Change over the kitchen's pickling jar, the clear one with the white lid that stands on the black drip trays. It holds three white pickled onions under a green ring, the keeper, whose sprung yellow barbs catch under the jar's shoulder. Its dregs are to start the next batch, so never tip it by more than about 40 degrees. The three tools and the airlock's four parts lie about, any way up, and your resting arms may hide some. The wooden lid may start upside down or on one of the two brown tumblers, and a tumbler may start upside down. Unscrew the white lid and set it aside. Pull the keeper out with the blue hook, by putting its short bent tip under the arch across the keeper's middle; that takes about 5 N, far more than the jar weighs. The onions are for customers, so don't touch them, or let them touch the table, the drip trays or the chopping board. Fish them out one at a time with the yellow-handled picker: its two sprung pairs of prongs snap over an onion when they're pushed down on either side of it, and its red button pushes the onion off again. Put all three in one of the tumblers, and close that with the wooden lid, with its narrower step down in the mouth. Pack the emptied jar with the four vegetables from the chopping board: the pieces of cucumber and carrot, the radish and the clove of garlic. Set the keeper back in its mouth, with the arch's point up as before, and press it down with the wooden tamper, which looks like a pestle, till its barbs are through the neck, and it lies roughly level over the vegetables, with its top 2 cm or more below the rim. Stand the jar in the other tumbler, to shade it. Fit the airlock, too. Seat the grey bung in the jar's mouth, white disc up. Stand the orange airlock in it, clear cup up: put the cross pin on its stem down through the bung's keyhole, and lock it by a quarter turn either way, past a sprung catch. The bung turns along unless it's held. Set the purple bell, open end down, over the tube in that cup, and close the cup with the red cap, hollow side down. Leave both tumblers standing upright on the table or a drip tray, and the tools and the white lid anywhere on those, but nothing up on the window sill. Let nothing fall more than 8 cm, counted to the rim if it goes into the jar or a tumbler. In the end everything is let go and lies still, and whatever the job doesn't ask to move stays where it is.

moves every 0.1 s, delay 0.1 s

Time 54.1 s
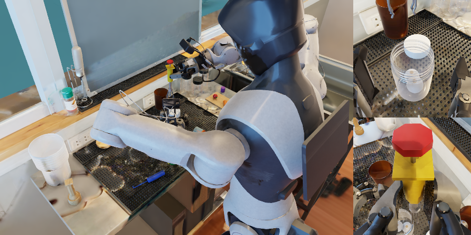C540 R497657498408524469467498595022e630621529 L499698489493513599600497508085e463628395

R509514477 L500524487500499500500
R504508489 L500510494e502506508
R502505495 L500505497e502499507
R501503500
R501503500
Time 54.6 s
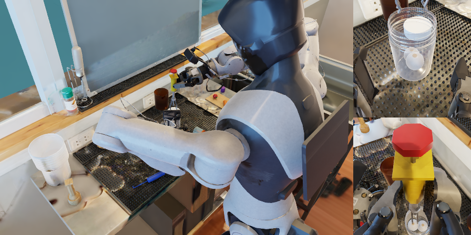C540 R500660492408523469468498595022e631624530 L500704485492513599600497509085e463634397

R501502500
R501502500
R500502500
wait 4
R501506500500497500490 L499502513
R501512500500493500490 L497504526
R500524502499495499490 L498504530
R499534502 L498503526e510498523
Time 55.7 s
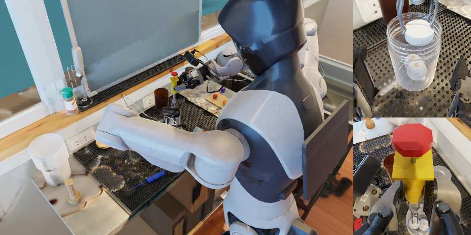C540 R500665492410524463462498592022e630625531 L498706493492513599600497509085e464634401

R500533500 L500502514500500500460e509494519
R500527500e494514505 L501499505500501501460
R500514500e498511503 L500501500500500501460
R500504500 L500500500500500500460
R499498501 L501500500500500500460
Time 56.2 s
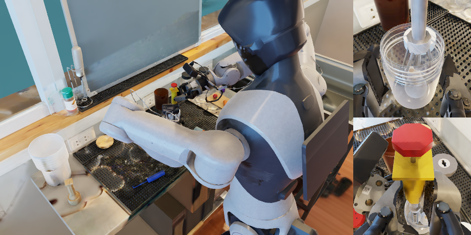C540 R500676492411525463461499592022e627629532 L498706496492513599600498509061e466633406

R499498501 L501500500500500500460
R499498501 L500500500
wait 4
R502506500
R503513499
R502517499
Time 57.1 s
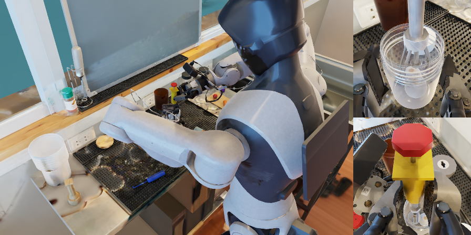C540 R500677492410524463462498592022e627630532 L498706497492513599600498509061e466633406

R501517499 Le505494508
R501514498 Le506493509
R502513497
R502508498
R501504499
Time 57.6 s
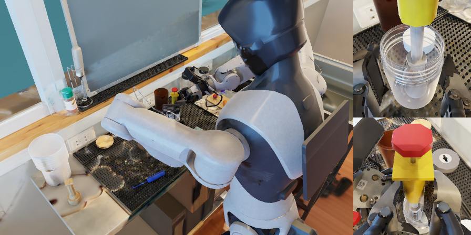C540 R501682492410524463462499592022e626631533 L498706497492513599600498509061e467632408

R500493501
R499484502
R498469503
R498460503e514496497 Le505495507
R498452504e515497496 L500500500500500500524e505494508
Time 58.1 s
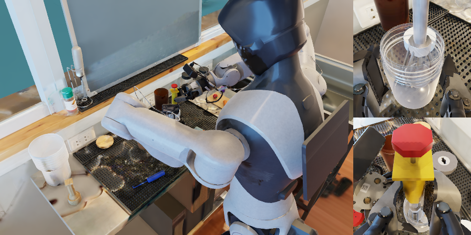C540 R500675493411525463462500592022e627630532 L498706496491513599600498509061e467631408

R498448504 L501500500500501500524
R495461512 L501494491500500500521
R492475521 L501487482500500500505
R486494540 L501477474500500500460
R480501551 L500470471499500500460
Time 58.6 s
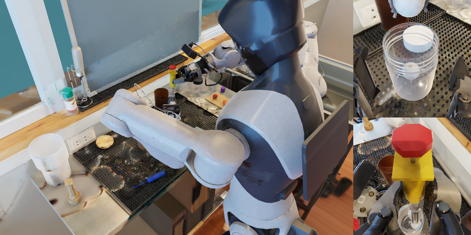C540 R497658501411524462461499592022e629628531 L499702490492513599600498508072e468624406

R477507560e478510506 L495463493498500500460
R476509560e474512507 L491460515496501500460e508456479
R479508553 L487451533496502500460e513453480
R482507545 L486446540497502500473
R487504530 L484443544497502501492
